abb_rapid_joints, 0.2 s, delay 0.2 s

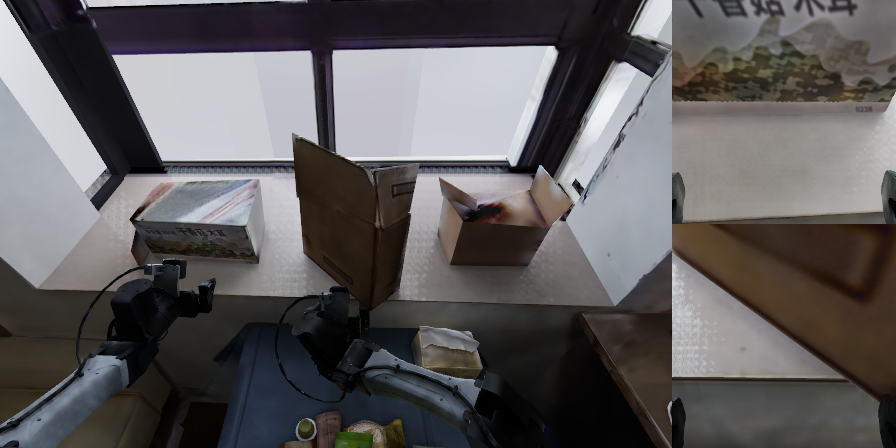R joints 58 138 113 -15 54 30, 430 35 9, 93 -5 -38, -2 -100 6, 98. L joints 0 84 49 14 3 1, 452 388 77, 93 -6 -36, -7 -100 0, 98. Camera -6 2 717, 71 5 -70, 4 -100 -4
T_ROB_R: MoveAbsJ [58.4,138.3,113.0,-14.5,54.3,30.2], vmax, fine, tool0;
T_ROB_R: g_MoveTo 98.1;
T_ROB_L: MoveAbsJ [-0.4,83.7,48.8,13.6,3.5,1.1], vmax, fine, tool0;
T_ROB_L: g_MoveTo 98.2;

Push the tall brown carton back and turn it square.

T_ROB_R: MoveAbsJ [51.3,131.4,105.9,-7.9,49.8,25.4], vmax, fine, tool0;
T_ROB_R: g_MoveTo 98.2;
